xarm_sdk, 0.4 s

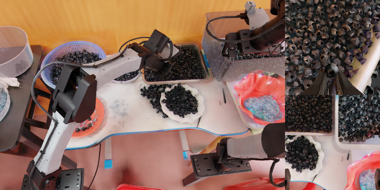R 272 -348 297, 45 1 -89, 0 -100 -1, 98. L 397 -161 89, 34 -54 -77, -84 -54 1, 12. Camera -110 5 708, 52 -6 -85, -11 -99 1
right.set_servo_cartesian([272.4, -348.4, 296.8, -179.4, -26.7, 0.0])
right.set_gripper_position(850)
left.set_servo_cartesian([396.6, -160.5, 88.8, 179.3, -39.3, -56.7])
left.set_gripper_position(108)

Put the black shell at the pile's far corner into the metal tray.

right.set_servo_cartesian([272.5, -348.3, 296.9, -179.4, -26.7, 0.0])
left.set_servo_cartesian([406.0, -180.2, 65.4, 179.2, -40.3, -54.6])
left.set_gripper_position(60)
